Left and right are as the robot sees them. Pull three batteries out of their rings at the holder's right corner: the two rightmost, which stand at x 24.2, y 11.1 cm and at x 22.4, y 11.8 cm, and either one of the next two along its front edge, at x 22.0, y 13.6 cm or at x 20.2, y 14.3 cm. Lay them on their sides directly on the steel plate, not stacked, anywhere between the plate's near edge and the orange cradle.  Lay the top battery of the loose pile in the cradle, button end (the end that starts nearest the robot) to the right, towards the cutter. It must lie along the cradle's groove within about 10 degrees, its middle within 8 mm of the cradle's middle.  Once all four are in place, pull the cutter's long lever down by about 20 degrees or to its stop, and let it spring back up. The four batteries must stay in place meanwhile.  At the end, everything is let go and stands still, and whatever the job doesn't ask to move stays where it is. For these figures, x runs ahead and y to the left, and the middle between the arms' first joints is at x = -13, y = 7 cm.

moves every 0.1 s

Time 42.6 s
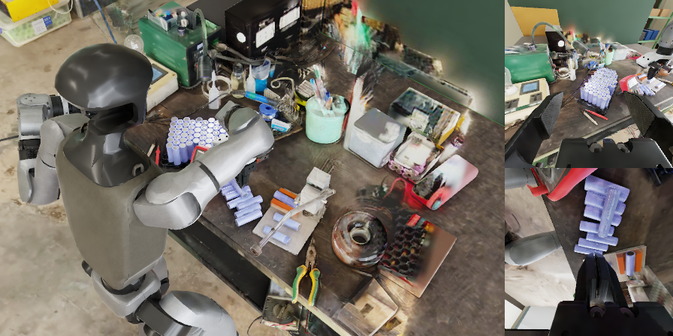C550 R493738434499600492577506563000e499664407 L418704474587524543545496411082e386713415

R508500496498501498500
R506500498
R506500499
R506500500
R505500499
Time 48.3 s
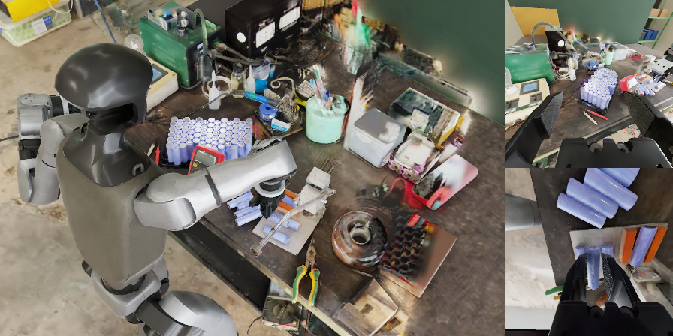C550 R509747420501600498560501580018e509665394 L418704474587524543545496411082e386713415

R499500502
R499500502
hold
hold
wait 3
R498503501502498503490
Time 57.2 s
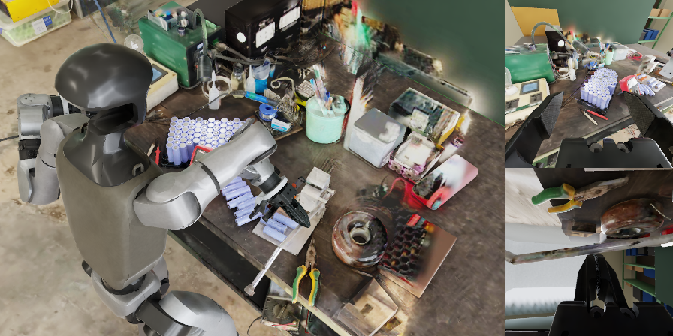C550 R530730401567557453556503583000e500668407 L418704474587524543545496411082e386713415

R512465511501500496500
R518458516501500495500
R518458519501500495500
R501468526501500495500
R482478532502500495500
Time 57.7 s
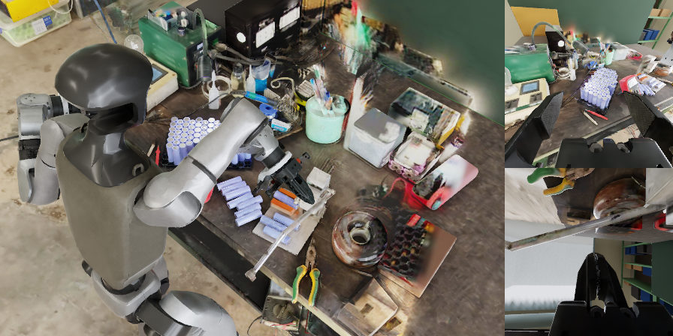C550 R530717409567557452555506583000e494657409 L418704474587524543545496411082e386713415

R471486532502500495540
R470488529504502495540
R478489522505502494540
R486490518506502494540
R497490511505502495539
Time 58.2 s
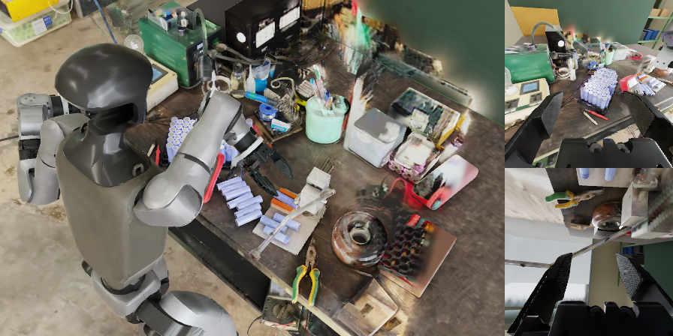C550 R517716417567556452554507584065e484658415 L418704474587524543545496411082e386713415

R503490508505501495524
R507489506505501495508
R507490505505501494500
R508490505505501494500
R508490505504501494500
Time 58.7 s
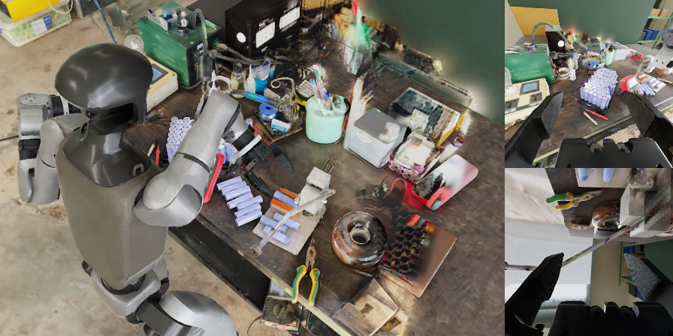C550 R516715418567557452555505583081e483658416 L418704474587524543545496411082e386713415

R507492504503500495500
R505495503502500497500
R503497502
R502498501
hold
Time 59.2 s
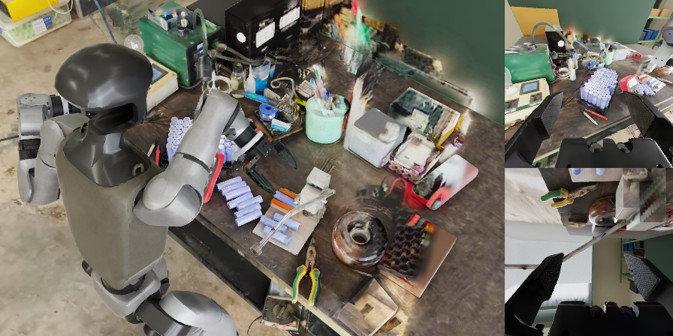C550 R518714419569555453556501583081e483657416 L418704474587524543545496411082e386713415

hold
hold
hold
hold
hold
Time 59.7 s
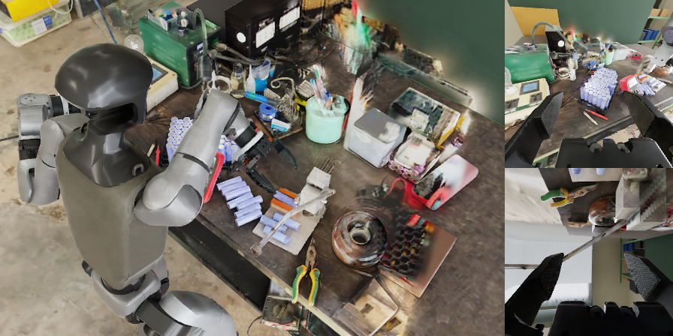C550 R518714419569555453556501583081e483657416 L418704474587524543545496411082e386713415

hold
hold
hold
hold
hold
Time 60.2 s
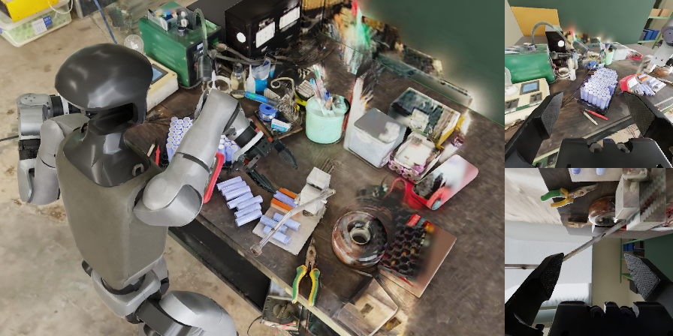C550 R518714419569556453556501583081e483657416 L418704474587524543545496411082e386713415

hold
hold
hold
hold
hold
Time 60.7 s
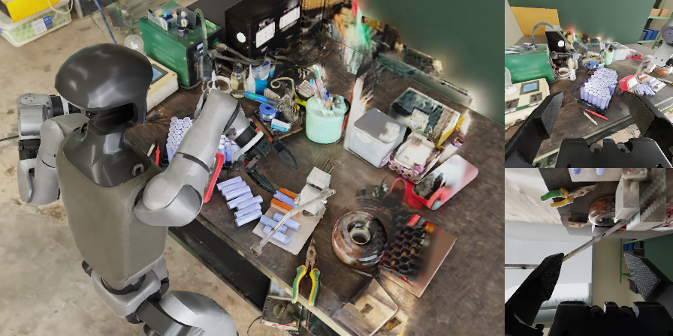C550 R518714419569556453556501583081e483657416 L418704474587524543545496411082e386713415

done
